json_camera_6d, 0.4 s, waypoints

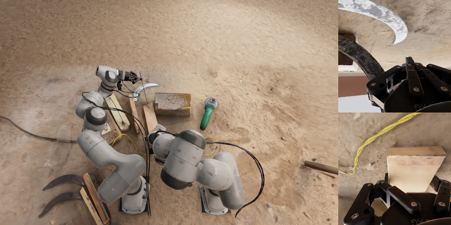R -104 174 1291, -8 9 99, -97 22 -10, 82. L -232 -274 1431, 79 5 62, -32 -82 47, 0. Camera 1220, -2 -49 -87
{"right": {"position": [-0.104, 0.174, 1.291], "rotation": [0.232, 0.970, -0.067, -0.969, 0.225, -0.100], "gripper": 0.082}, "left": {"position": [-0.232, -0.274, 1.431], "rotation": [-0.532, 0.565, 0.631, -0.316, -0.823, 0.471], "gripper": 0.000}}

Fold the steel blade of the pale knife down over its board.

{"right": {"position": [-0.104, 0.174, 1.291], "rotation": [0.231, 0.971, -0.066, -0.969, 0.224, -0.100], "gripper": 0.041}, "left": {"position": [-0.218, -0.280, 1.392], "rotation": [-0.533, 0.558, 0.636, -0.304, -0.828, 0.472], "gripper": 0.000}}
